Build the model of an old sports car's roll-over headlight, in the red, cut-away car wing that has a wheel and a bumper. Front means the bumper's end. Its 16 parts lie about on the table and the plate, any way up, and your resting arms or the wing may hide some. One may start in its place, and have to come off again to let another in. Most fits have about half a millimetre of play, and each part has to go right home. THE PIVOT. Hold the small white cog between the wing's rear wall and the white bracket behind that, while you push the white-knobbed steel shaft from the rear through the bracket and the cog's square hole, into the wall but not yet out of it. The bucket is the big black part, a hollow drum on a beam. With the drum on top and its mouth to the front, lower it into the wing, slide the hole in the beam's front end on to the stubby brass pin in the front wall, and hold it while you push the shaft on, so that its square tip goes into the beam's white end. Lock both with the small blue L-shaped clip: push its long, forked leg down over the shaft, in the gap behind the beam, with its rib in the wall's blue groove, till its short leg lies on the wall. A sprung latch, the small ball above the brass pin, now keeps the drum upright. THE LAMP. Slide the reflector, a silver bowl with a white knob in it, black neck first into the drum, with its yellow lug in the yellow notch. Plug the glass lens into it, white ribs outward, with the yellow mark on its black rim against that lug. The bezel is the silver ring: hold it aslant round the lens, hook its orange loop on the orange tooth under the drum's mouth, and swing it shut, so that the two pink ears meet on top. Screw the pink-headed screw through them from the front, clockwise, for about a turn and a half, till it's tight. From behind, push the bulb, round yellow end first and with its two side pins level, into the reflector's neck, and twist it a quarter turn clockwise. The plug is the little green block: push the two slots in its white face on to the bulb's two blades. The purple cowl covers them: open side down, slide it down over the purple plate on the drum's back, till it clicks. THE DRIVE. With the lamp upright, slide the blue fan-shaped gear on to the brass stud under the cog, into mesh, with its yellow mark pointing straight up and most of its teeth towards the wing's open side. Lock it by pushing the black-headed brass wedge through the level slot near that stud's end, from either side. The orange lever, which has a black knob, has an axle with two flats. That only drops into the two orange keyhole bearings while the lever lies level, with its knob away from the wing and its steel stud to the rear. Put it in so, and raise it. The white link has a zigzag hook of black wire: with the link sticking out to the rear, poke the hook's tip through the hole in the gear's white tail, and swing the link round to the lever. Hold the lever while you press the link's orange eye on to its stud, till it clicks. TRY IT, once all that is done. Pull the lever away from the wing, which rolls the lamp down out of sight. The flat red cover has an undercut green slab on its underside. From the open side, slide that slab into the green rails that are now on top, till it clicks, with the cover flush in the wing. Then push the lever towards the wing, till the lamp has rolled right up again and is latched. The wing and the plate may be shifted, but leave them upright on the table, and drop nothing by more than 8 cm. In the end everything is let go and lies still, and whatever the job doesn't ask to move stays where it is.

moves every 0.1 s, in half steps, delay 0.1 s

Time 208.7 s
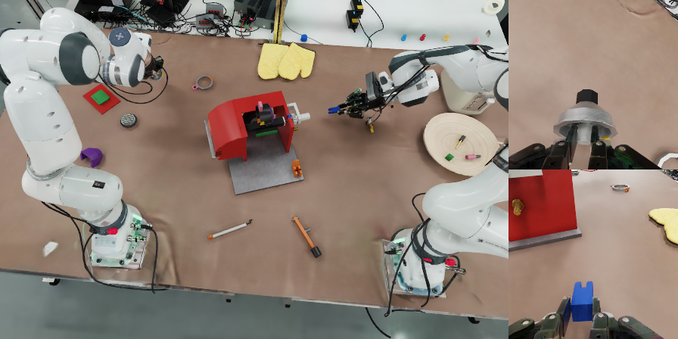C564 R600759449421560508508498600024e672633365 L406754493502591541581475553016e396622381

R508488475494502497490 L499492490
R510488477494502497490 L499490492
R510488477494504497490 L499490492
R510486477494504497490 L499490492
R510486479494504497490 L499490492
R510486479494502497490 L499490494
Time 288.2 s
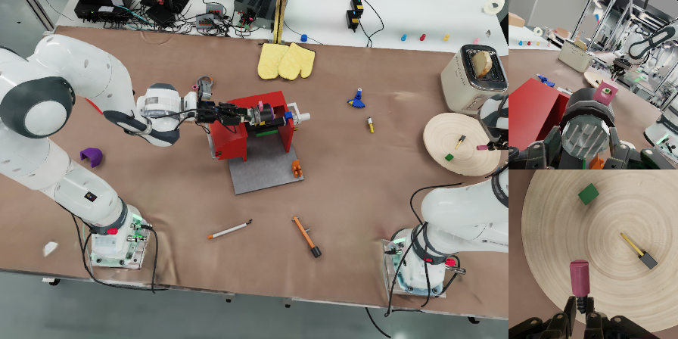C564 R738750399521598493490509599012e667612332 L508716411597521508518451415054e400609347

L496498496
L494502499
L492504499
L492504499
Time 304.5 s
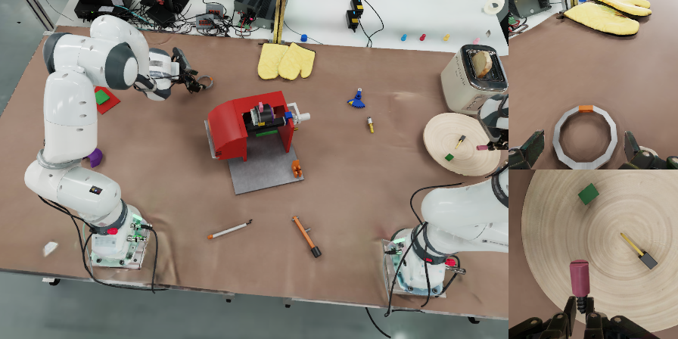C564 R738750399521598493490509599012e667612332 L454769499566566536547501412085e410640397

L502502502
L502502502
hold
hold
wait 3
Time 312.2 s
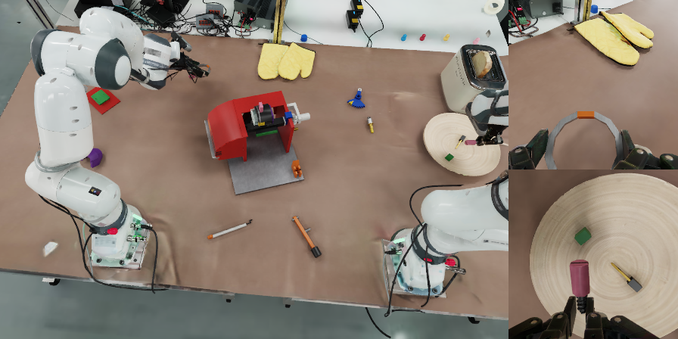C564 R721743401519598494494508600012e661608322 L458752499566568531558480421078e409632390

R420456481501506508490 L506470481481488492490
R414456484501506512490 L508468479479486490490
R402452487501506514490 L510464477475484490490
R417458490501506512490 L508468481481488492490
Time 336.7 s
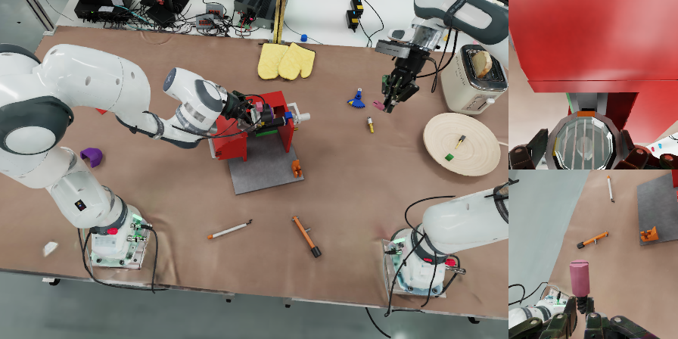C564 R610686393472575441471553580012e649608321 L515720412569571516477500597078e404609342

L520490502
L520490502
L510494501500500498514
L502500500500500500507
L502500500500500500507
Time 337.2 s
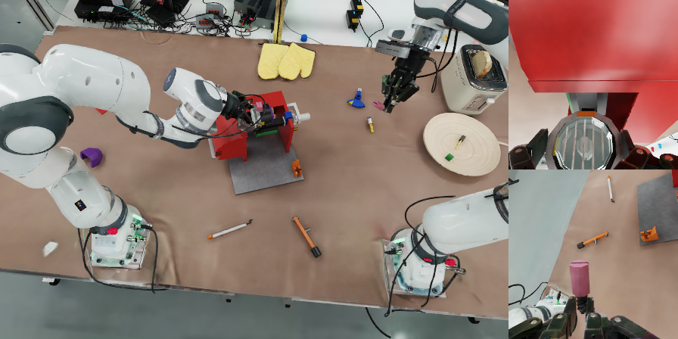C564 R610686393472575441471553580012e649608321 L515720412569571516477500597079e404608342

hold
L494514497
L487528495496500504500
L477526492495500507500
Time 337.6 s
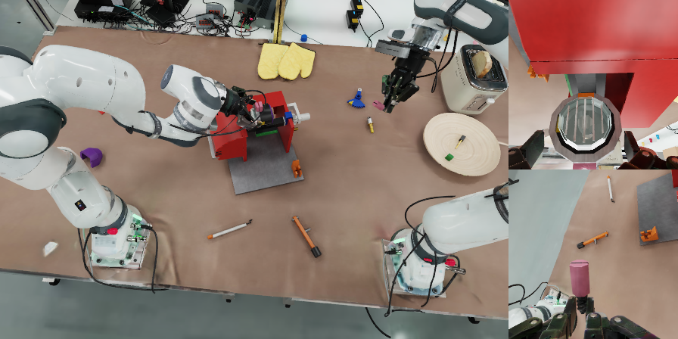C564 R610686393472575441471553580012e649608321 L515715412571568517477499597084e401608340

L471516493495500507500
L459496490494500505500
L447482487496500504500
L446474485489498495460
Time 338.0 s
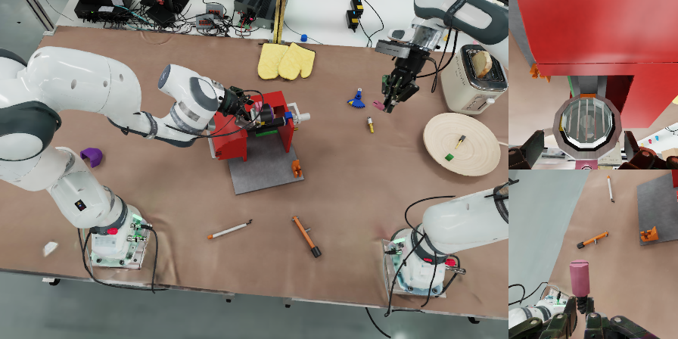C564 R610686393472575441471553580012e649608321 L513713411571569517477499597084e399607338

L446472485485496485460
L457472488477494474460
L467474491475492466473
L477468492476494462488
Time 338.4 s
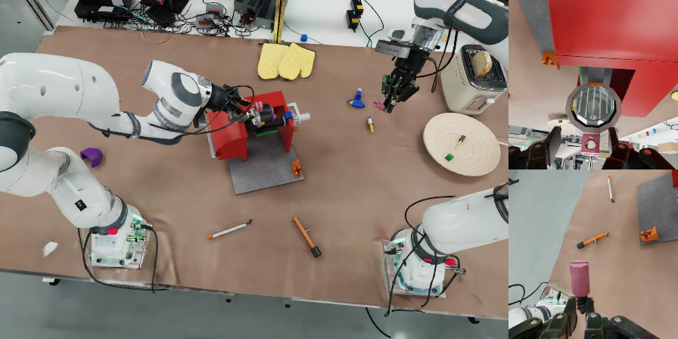C564 R610686393472575441471553580012e649608321 L508704409577562515474509596047e390607331

L484466496478496460500
L484450496480500458500
L482438496482502457500
L482458498487502471500
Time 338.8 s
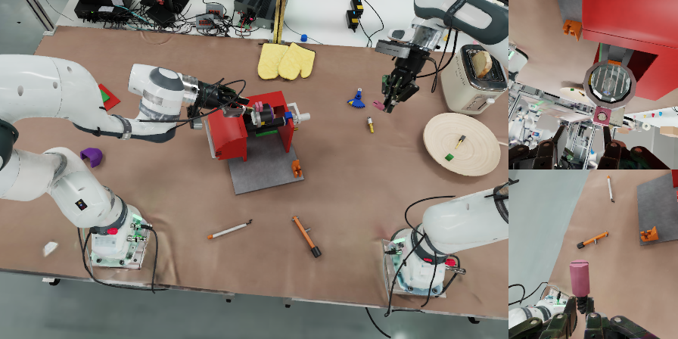C564 R610686393472575441471553580012e649608321 L507695407589544509477527594040e383607327

L480456496489504485500
L479452494488508497500
L483452494486510501500
L481444494480508518500
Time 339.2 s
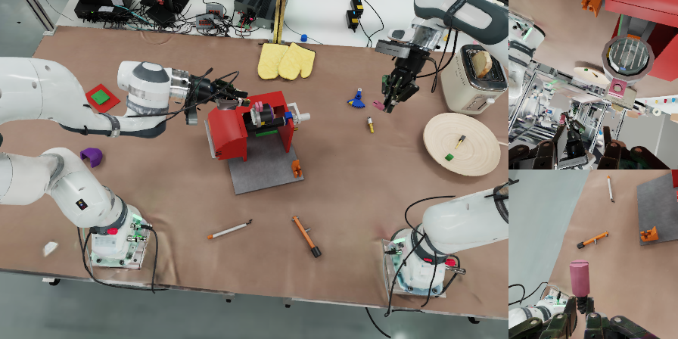C564 R610686393472575441471553580012e649608321 L505682404594533503484535592040e375609323

L482440496475506530500
L484442499467502539500
L486444505466498541500
L491466511467494539500
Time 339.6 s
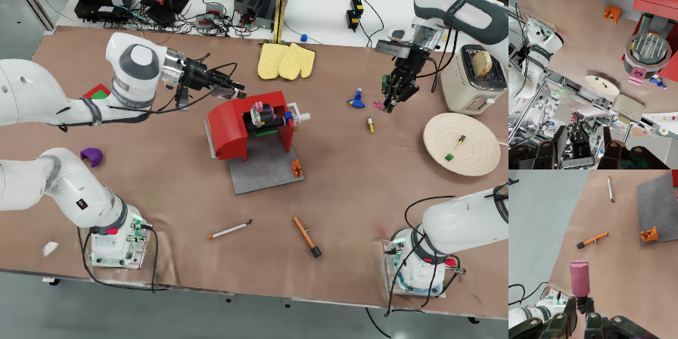C564 R610686393472575441471553580012e649608321 L503670400589545494483546587040e371611318

L496486516471492535500
R480500502 L500510522480494526500
R460498504 L500524524488496519500
R432496506 L502532526493498515500
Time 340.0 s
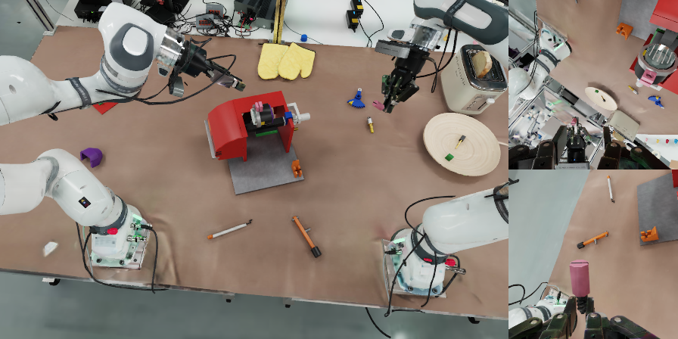C564 R609686393473575440471553580012e649608321 L502664399585552491477552582040e371611315

R407494513 L502536526495498514500
R405494517 L503534528497498512500
R400494521 L503534528497498512500
R398494528 L503534528497498512500
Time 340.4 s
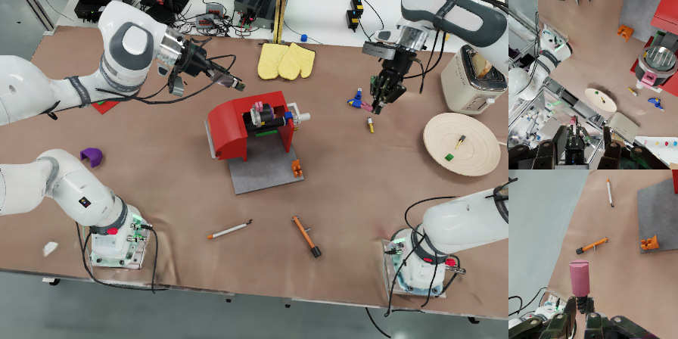C564 R599685391474576441472553580012e647608321 L502664399584553490476553581040e371611314

R393496532 L503534528497498512500
R389496534 L503534528497498512500
R385498535 L503534528497498512500
R383496535 L503534528497498512500
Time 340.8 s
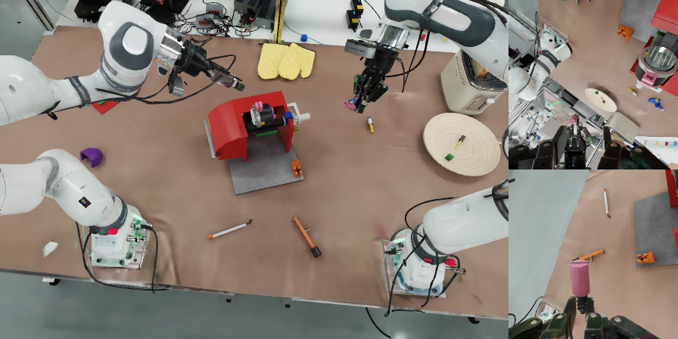C564 R586684392474577442472552581012e645608324 L502664399584553490476553581040e371611315

R411498532 L506532526497498510500
R410496530 L510526521497500508500
R404496531 L511518515497500506500
R393494532496502504490 L509510509
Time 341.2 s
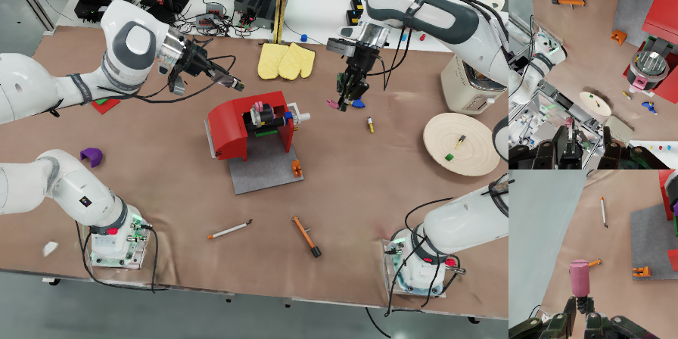C564 R572684393474577441472552581012e642610329 L501667402582556491473552581040e373611316

R410496528 L507506507
R406496529 L505506506
R400496529496502504490 L504506504
R388496530496502504490 L504508504
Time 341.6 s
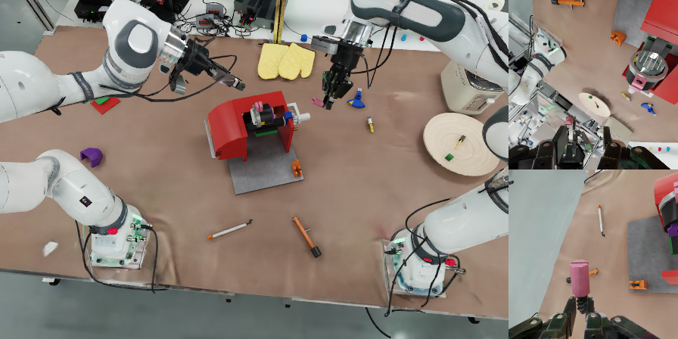C564 R563683394474577442472552581012e639611333 L502667402582557491473552581040e374610316

R408498527496502504490 L504508504
R404498527494502505490 L504508504
R400498527494502505490 L504508504
R388496530496502504490 L504508504
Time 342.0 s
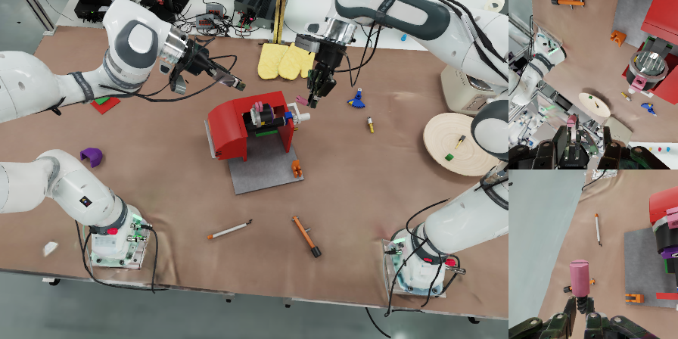C564 R551682395474577442472552581012e636614338 L502667402582557491473552581040e374610316

R406496527496500504490 L504508504
R402498527496500504490 L502504504
R404498527496500504490 L502502504
R406500529
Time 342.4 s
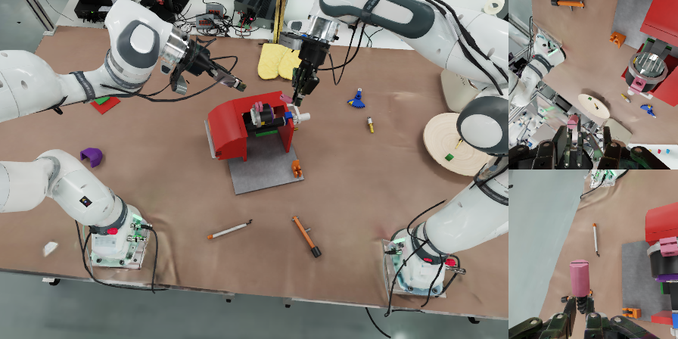C564 R540681396474577441472552581012e632617344 L502668402581557490472553580040e374610317

R412500528
R430504527
R440504526
R448506525
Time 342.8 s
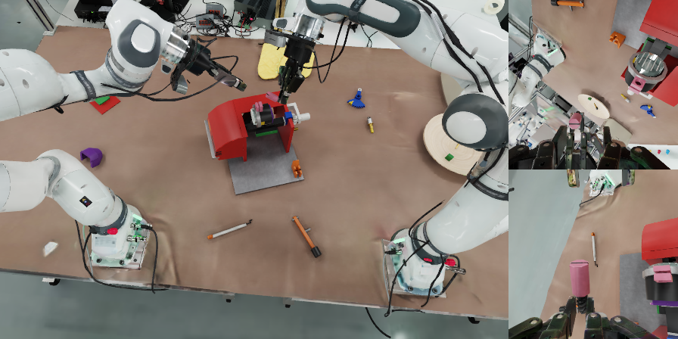C564 R530680397473576441472553580012e627621349 L502668403581558490472553580040e375610317

R454506522
R458506520
R462506520
R464508519
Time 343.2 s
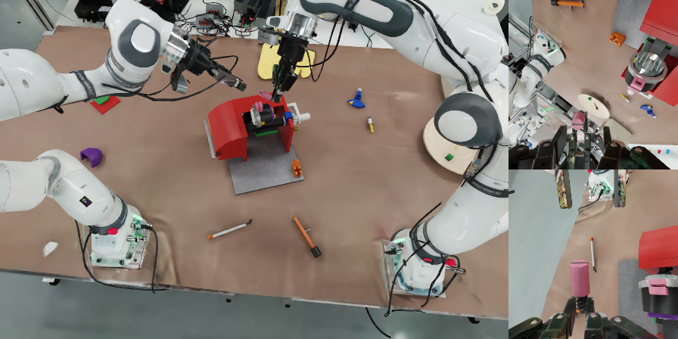C564 R525680398473576441472553580012e625624351 L502668403581558490472553580040e375610317

R465508517
R467510517
R475510516
R481510516
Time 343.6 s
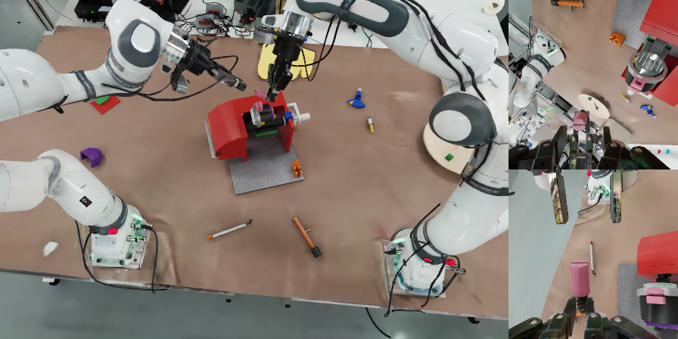C564 R522680398472575441472553580012e623625353 L502668403581558490472553580040e375610317

R485510515
R489510515
R489510513
R489510513
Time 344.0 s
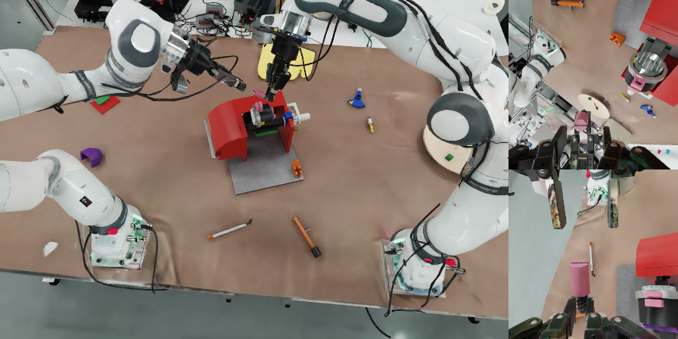C564 R521680399472575441472552580012e623626353 L502668403581558490472553580040e375610317

R489512513
R491512513
R491512513
R491512511
R491512511
R491512511
R491512511
R491512511
R491510511
R493506509
R495502507
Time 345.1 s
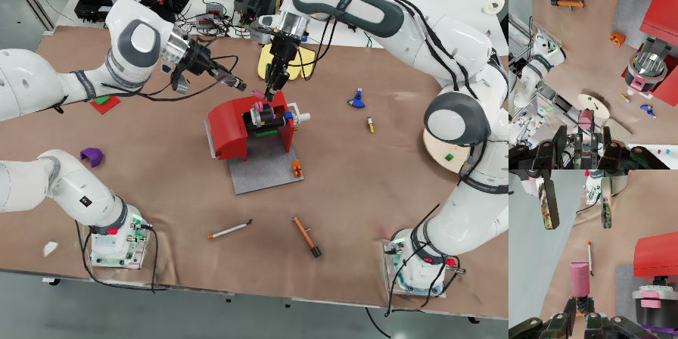C564 R520681400473576441472553580012e622627354 L502668403581558490472553580040e375610317

R498498502
R500496500
R500496500
R502496500
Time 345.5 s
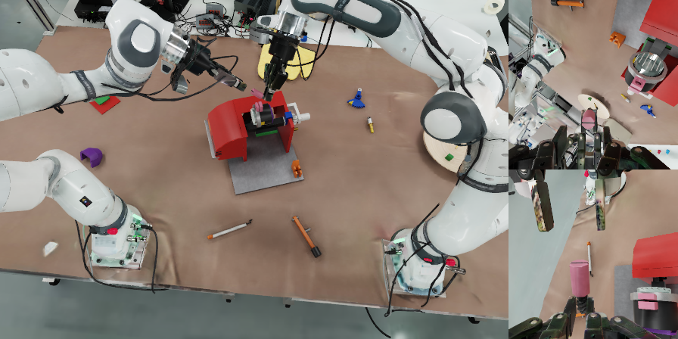C564 R520681400473576440471553580012e621629356 L502668402581558490472553580040e375610317

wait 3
L510508497
L520516496
L534526497500498498500
L546534496
L552540501
L555540505500496496500
L551538507
